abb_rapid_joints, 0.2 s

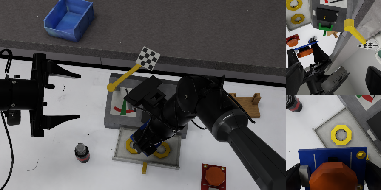R joints 32 113 -93 18 59 -30, 349 -3 131, 7 38 -92, 85 -51 -14, 72. L joints 3 86 -58 -67 55 -48, 355 160 237, 46 -72 -52, 83 13 55, 76. Camera 18 -46 758, 57 10 -81, 18 -98 0
T_ROB_R: MoveAbsJ [32.0,113.5,-92.8,18.4,59.5,-29.6], vmax, fine, tool0;
T_ROB_R: g_MoveTo 71.9;
T_ROB_L: MoveAbsJ [3.5,86.4,-57.6,-66.6,55.2,-47.7], vmax, fine, tool0;
T_ROB_L: g_MoveTo 75.8;

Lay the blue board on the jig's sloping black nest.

T_ROB_R: MoveAbsJ [35.1,114.8,-95.5,4.0,57.3,-28.7], vmax, fine, tool0;
T_ROB_R: g_MoveTo 30.7;
T_ROB_L: MoveAbsJ [3.6,86.9,-57.6,-66.9,55.2,-47.2], vmax, fine, tool0;
T_ROB_L: g_MoveTo 77.3;
